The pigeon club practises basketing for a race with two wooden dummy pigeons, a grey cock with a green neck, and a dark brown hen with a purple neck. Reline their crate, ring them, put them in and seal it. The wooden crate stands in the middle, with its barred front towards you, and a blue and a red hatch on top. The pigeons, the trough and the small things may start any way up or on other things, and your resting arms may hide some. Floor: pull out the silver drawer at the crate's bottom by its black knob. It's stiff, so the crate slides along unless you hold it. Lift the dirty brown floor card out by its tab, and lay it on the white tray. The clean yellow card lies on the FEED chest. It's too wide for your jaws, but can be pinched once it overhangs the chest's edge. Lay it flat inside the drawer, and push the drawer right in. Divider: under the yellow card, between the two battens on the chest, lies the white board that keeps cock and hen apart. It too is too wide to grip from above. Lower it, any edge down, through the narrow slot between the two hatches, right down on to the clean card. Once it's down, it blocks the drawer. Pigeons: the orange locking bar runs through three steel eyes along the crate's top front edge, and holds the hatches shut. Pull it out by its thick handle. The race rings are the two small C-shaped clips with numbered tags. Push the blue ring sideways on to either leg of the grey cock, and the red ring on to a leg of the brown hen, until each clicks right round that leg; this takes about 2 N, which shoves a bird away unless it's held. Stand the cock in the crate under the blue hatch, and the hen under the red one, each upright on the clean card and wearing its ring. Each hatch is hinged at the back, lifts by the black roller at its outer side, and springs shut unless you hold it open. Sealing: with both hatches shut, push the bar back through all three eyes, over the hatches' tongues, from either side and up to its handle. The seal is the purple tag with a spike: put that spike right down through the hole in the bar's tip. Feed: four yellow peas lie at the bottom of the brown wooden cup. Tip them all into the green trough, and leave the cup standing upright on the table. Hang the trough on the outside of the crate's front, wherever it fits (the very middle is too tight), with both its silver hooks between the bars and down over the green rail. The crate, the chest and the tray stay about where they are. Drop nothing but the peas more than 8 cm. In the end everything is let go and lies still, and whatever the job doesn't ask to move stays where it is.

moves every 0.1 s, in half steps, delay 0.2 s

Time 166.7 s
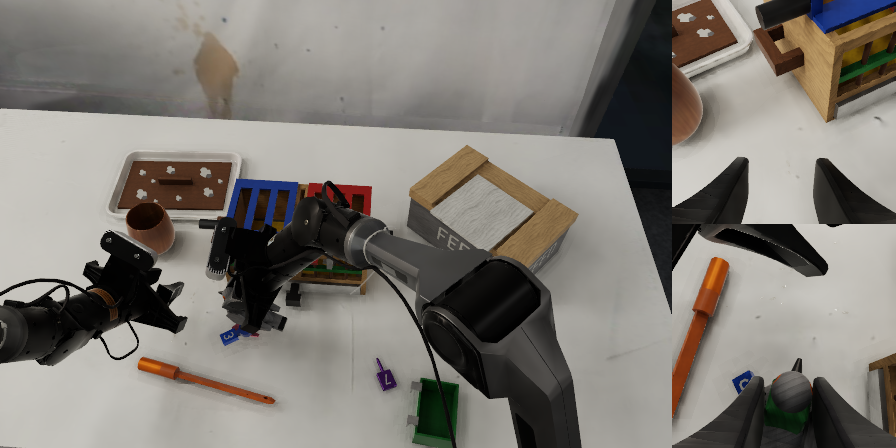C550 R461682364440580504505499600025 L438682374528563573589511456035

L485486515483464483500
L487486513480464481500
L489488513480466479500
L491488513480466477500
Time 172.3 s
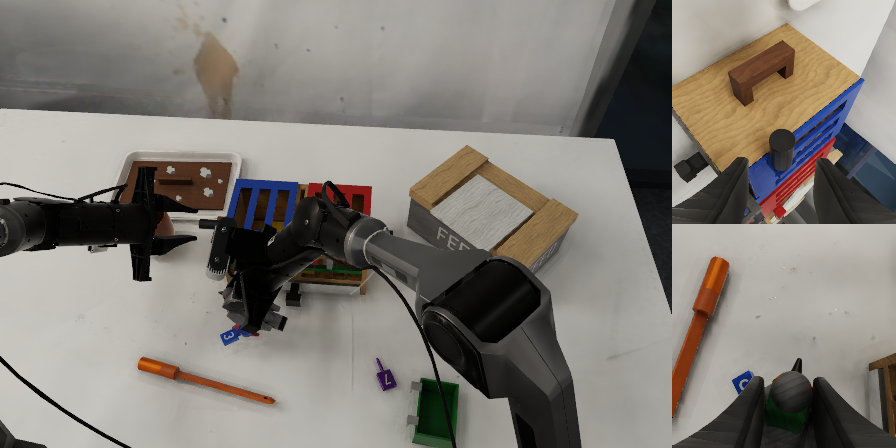C550 R461682364441580504505499600025 L447674393566559547507433574035

L526518530
L520508530
L512494527
L506484526
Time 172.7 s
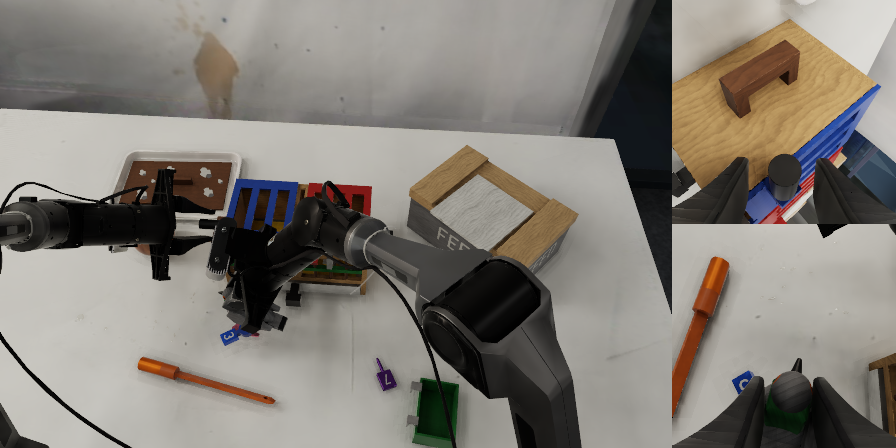C550 R461682364441580504505499600025 L452678397567558547507433574035

L504470522
L501462516
L502448522
L504432528
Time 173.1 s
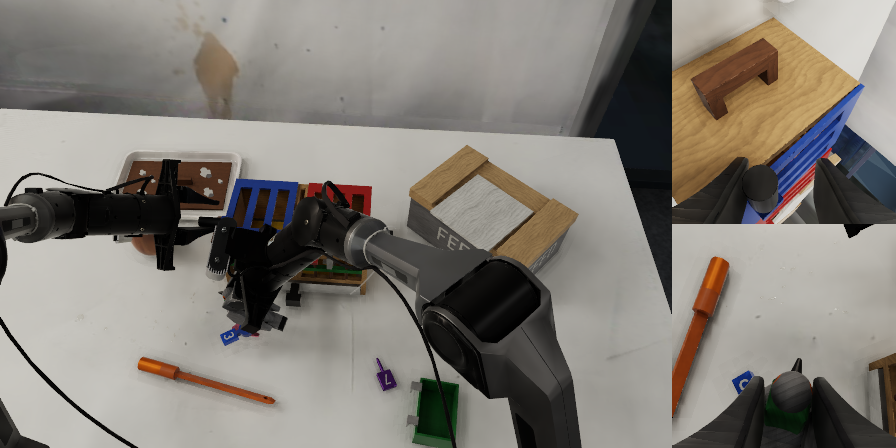C550 R461682364441580504505499600025 L452675400566559546507434575035

L507422536
L507418542
R500508498 L509408558508498495500
R502514496 L510404571510496495500
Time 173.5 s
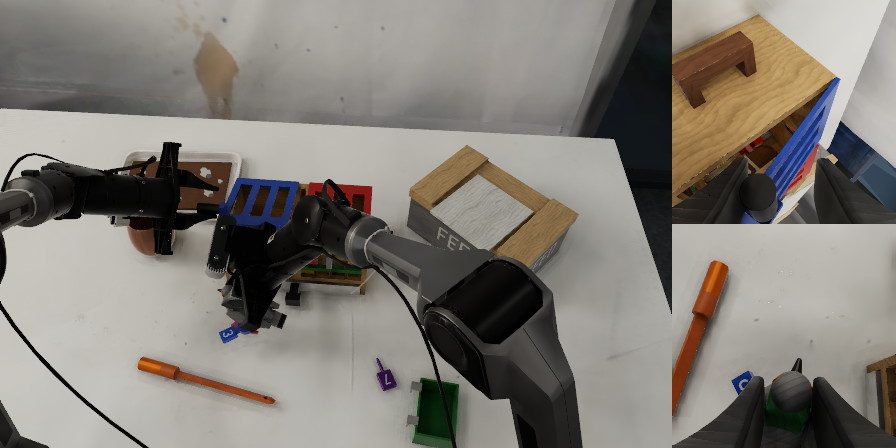C550 R461679364439579506504496600025 L453669403565562544510436576036

R504516496496500496490 L510412577510496495500
R504510496 L510444573
R502508498 L509470567
R502506498 L509480567
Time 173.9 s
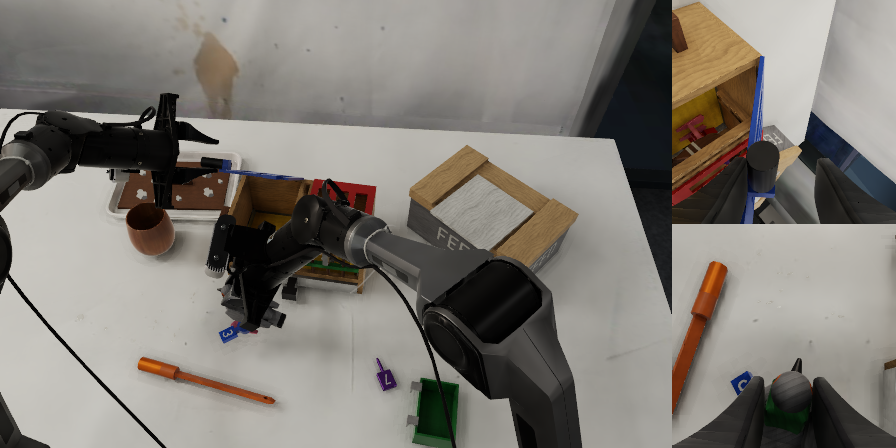C550 R461681364440580505504498600025 L454654416566557548506432573036

R500506498 L509486561
R500506500 L508490556
R500506500 L507494536
R500504500 L507496517
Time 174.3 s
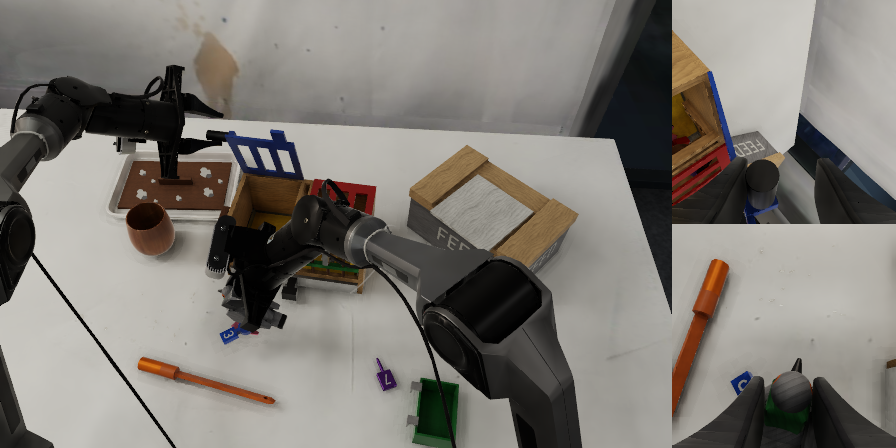C550 R461681364440580504504498600025 L455652426566558547506433574036

R500504500 L507496508
L506494506
R511474507498510500490 L506494506
R519446513498522500490 L506494506
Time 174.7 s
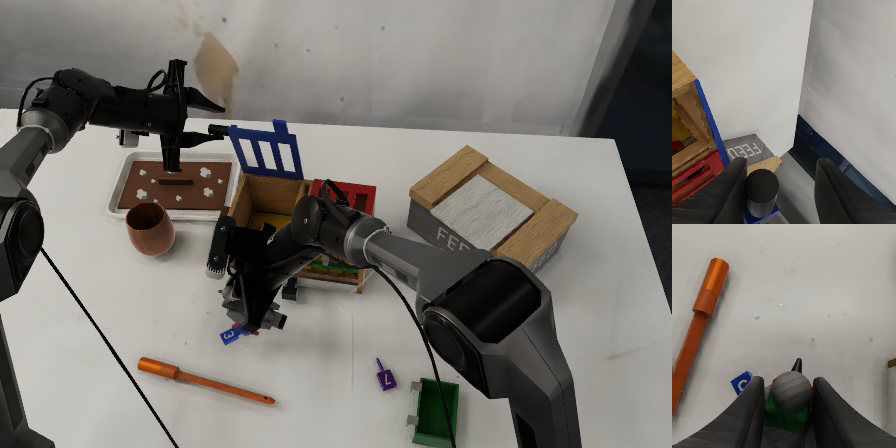C550 R461681364441580504504498600025 L455653428567559546507434574036

R523424516500530500490 L506494504
R525410518502532502490 L506494504
R528408520502532502490 L506494506
R528406520502530502490 L506494506
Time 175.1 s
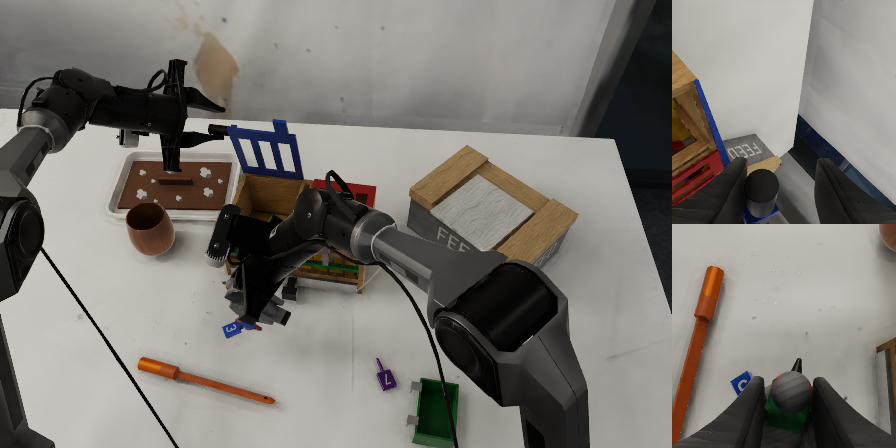C550 R465673365443581510517500599025 L455653428567559546507434574036

R519430517502522502490 L504494506
R520430521502524504490 L504494504
R524424522502528504490 L506494504
R528412526502532504490 L506494504
